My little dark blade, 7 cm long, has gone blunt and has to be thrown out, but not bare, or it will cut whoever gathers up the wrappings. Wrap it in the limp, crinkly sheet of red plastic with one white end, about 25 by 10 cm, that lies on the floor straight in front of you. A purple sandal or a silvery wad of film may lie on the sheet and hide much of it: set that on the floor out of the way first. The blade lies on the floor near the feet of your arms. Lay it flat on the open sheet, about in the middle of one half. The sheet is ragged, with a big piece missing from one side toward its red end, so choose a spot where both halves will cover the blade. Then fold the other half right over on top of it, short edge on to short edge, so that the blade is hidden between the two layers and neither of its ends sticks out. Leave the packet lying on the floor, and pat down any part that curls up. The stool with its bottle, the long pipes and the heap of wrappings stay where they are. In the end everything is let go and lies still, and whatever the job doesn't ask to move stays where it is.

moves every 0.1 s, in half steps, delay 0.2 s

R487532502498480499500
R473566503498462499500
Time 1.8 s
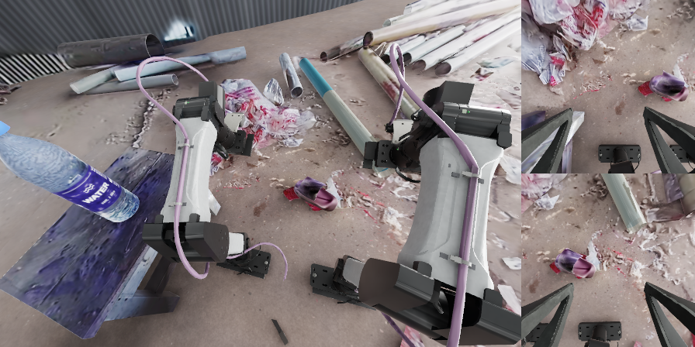C553 R576606328512589545596500473090 L469606355510589545597502475090

R455604507496436500500
R443610512503420499500
R438610520508408498500
R435610526511402497500
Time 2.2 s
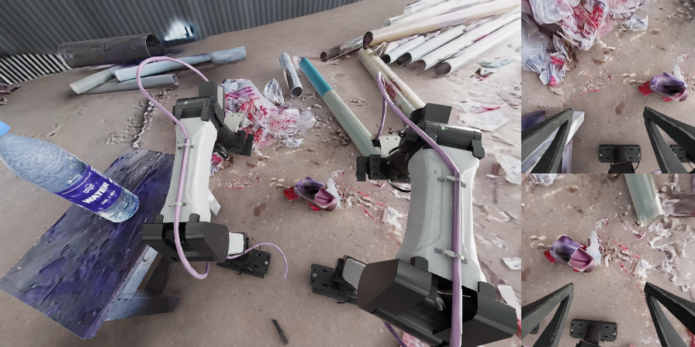C553 R572623326501592538600501494090 L469606355510589545597502475090

R434608532513398498500
R435612534512398500500
R438610536511404501500
R441604536511410501500
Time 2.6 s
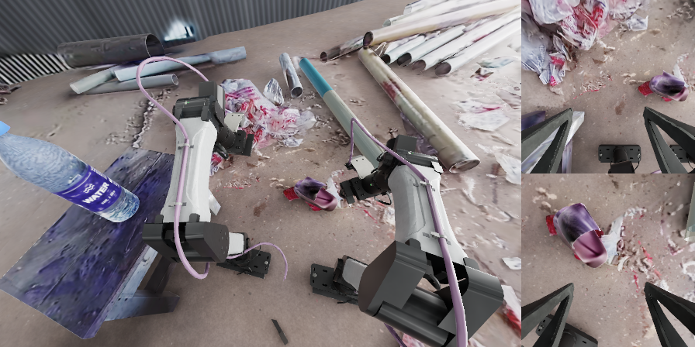C553 R563644327483593533592503539090 L469606355510589545597502475090

R447584537512420502500
R453572535511430504500
R466542524510452503500
R474518513509470505500
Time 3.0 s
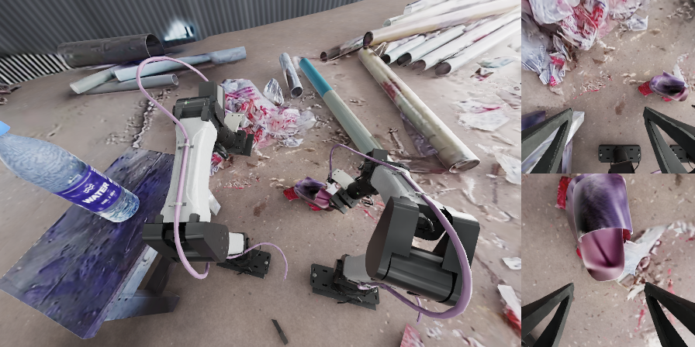C553 R556661332472593524570503571090 L469606355510589545597502475090

R482498504506484506500
R483496497502490508500
R481496494500492509500
R482496492500494509500
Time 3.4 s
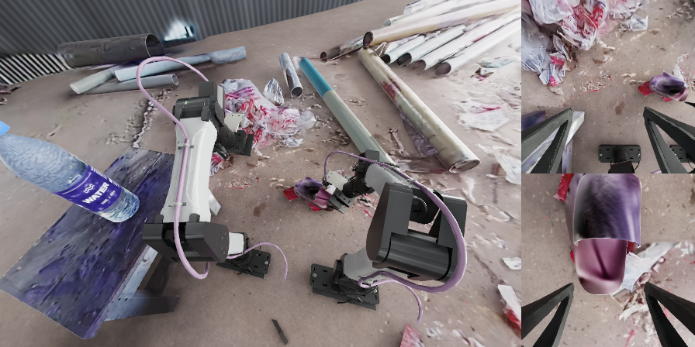C553 R556664334471593525562499578090 L469606355510589545597502475090

R483498493498496508500
R487500490496498507500
R491500492495498504500
R495500493
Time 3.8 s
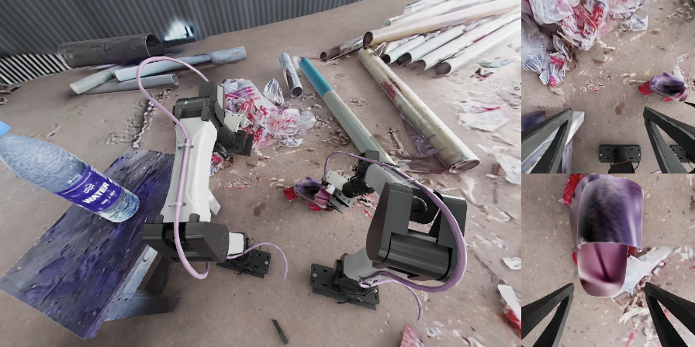C553 R554663334468591525561500580090 L469606355510589545597502475090

R497500496
hold
hold
R503500504
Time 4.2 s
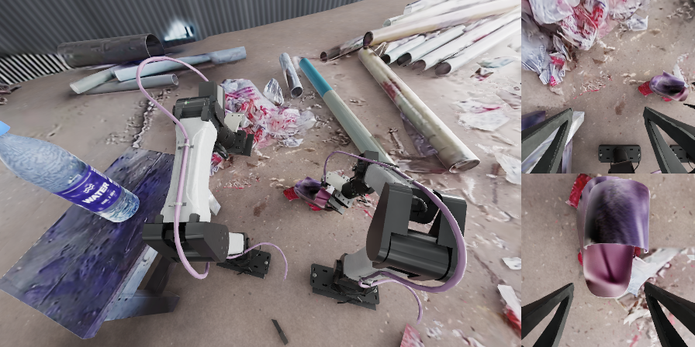C553 R553663333466591523560502580090 L469606355510589545597502475090

R503500504
R503500504
R503498504
R503498504
R503498504
R503498504
R503498504
R503498504
R503498504
R503498502
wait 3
R499506502
R498512503
R496514503
R495520502
R494522499500502500500
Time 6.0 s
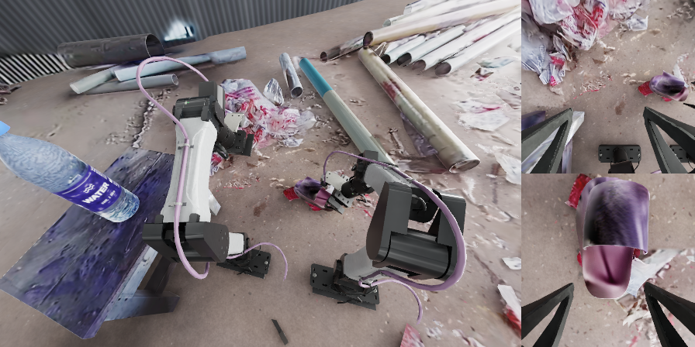C553 R553664334466591523559501580090 L469606355510589545597502475090

R493524496
R492528493
R491530492
R491530492
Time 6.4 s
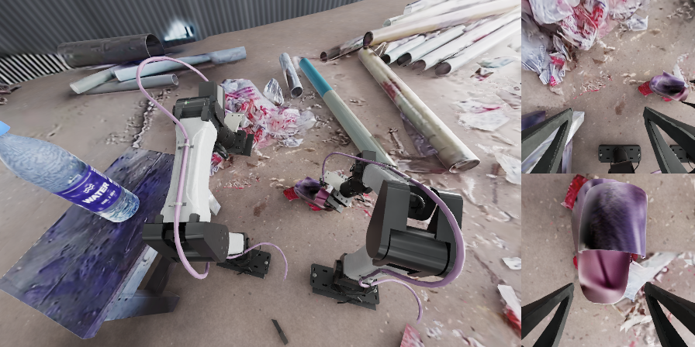C553 R552665336467591525559500580090 L469606355510589545597502475090

R491530491
R492530493
R493528492
R492528493
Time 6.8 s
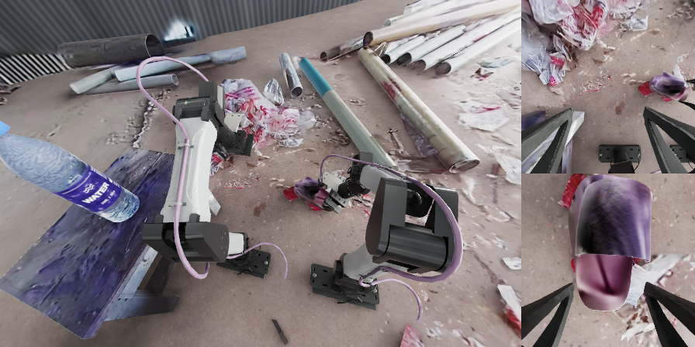C553 R551668336467591525559500580090 L469606355510589545597502475090

R492530493
R493528492
R491530491
R490534490
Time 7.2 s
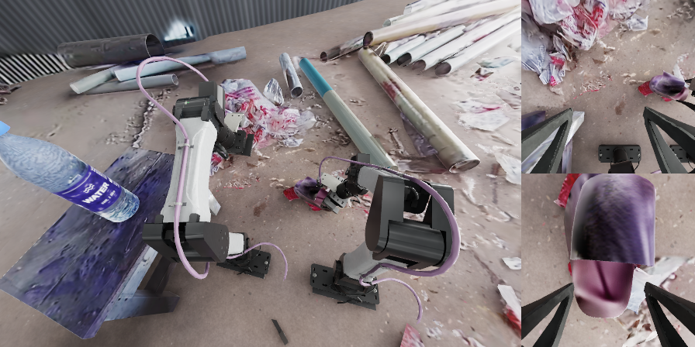C553 R551669337466591525560500580090 L469606355510589545597502475090

R500500500500500500500
R500500500
hold
hold
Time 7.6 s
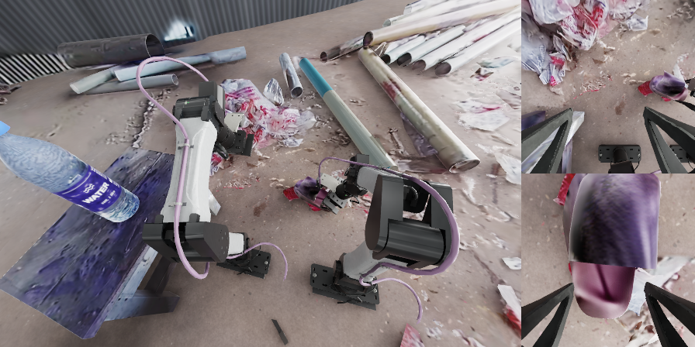C553 R551670337466591524560501580090 L469606355510589545597502475090

hold
R496498495500500500500
R492498489498502499500
R490508490
R489516491
R489526491
R490534490
R491532491
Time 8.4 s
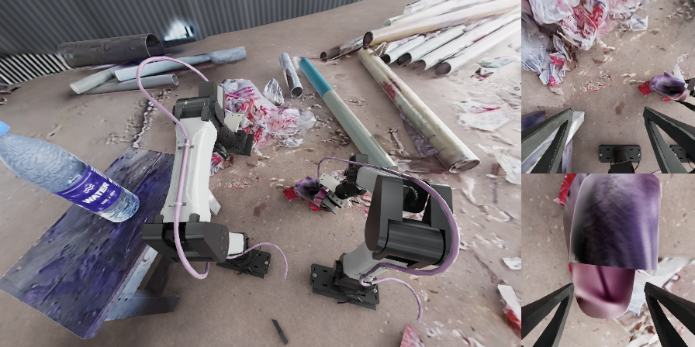C553 R550670337467591524560501580090 L469606355510589545597502475090

R491528492
R492526493
R492524493
R492524493
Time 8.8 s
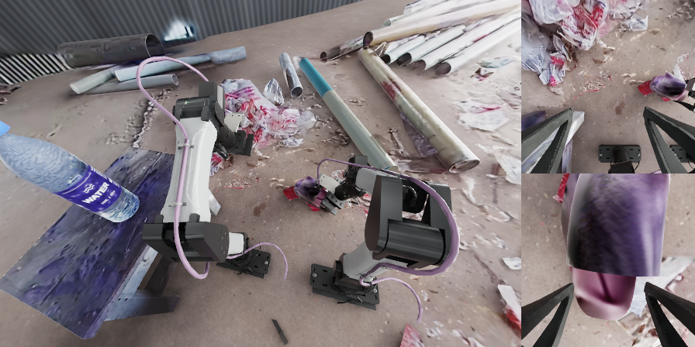C553 R550671336467591524560500580090 L469606355510589545597502475090

R492524493
R492524493
R492524493
R497508494
R500492496
R501484489
R502478485
R502480485
R501484487
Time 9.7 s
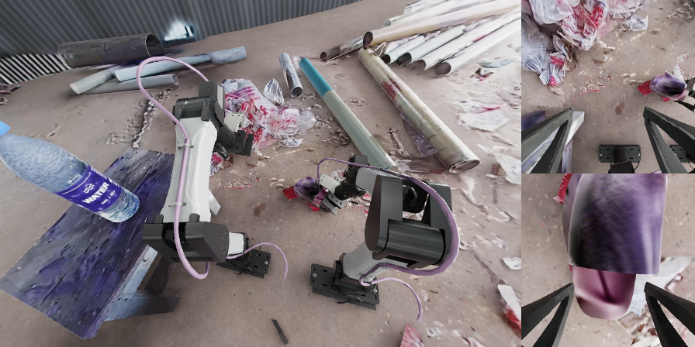C553 R550670336467591524560501580090 L469606355510589545597502475090

R500488491
R501490494
R503490495
R503490495
